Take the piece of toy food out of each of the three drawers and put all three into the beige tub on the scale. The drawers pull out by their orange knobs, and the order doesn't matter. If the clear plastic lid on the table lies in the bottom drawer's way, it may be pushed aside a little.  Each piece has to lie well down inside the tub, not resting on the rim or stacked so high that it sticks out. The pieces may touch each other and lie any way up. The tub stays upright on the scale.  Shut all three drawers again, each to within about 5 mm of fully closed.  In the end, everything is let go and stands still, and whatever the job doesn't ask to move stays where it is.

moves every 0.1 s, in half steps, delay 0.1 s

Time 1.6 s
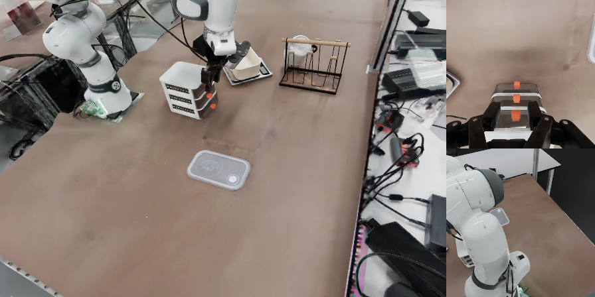C549 R470645456477597511454499411043e387514474

R495496503501506496500
R497492503501504496500
R497490503501504496500
R497490503501504496500
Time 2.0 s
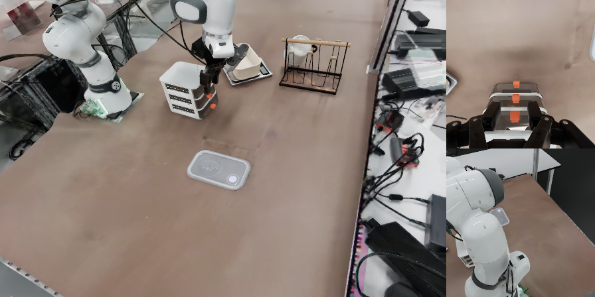C549 R469646457477597511453499412043e387514474

R497490503501504496500
R497490503501504496500
R497490503501504496500
R496492501
R498494501
hold
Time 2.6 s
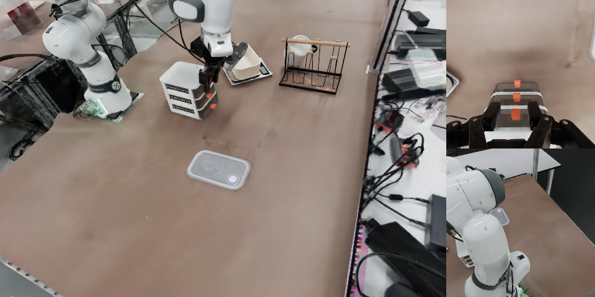C549 R469645457478597512452500412043e385513475

hold
hold
hold
hold
R496502499500502500486
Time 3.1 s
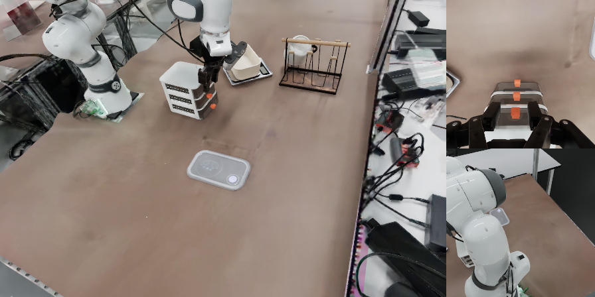C549 R469645457479597512452501412043e385513475

R492502500500504500486
R492500500498502501460
R494500500498502501466
R496498501498500501473
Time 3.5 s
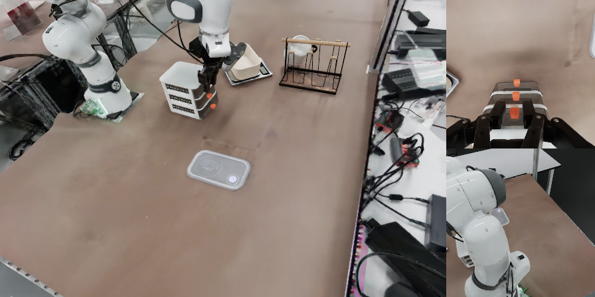C549 R468646457479597512451501413024e384513475

R498498501498500501480
R498498501498500501485
R498498501500500500485
R514502490498500501485
R528506480
R553508465
R580508449
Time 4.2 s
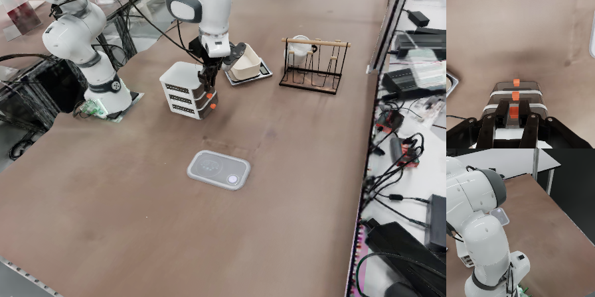C549 R468646457479597512451501413015e385513475

R598508440
R605506434
R605504434
R603504435500494506490
